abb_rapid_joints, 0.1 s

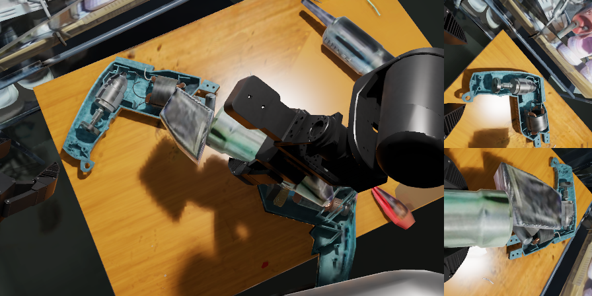R joints -10 -36 32 -130 -59 80 -24, 332 -81 115, 36 34 -87, 69 -72 0, 64. L joints 9 39 -5 -127 9 61 -33, 400 229 117, 46 -41 -79, -67 -75 0, 73. Camera 152 11 905, 23 -7 -97, -28 -96 0
T_ROB_R: MoveAbsJ [-10.5,-36.0,32.3,-130.0,-59.3,79.8,-24.4], vmax, fine, tool0;
T_ROB_R: g_MoveTo 63.5;
T_ROB_L: MoveAbsJ [9.4,38.7,-5.3,-126.6,8.9,60.9,-33.5], vmax, fine, tool0;
T_ROB_L: g_MoveTo 73.0;

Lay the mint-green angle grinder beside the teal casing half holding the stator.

T_ROB_R: MoveAbsJ [-14.9,-32.8,41.5,-128.9,-59.2,80.1,-26.4], vmax, fine, tool0;
T_ROB_R: g_MoveTo 23.1;
T_ROB_L: g_MoveTo 73.7;
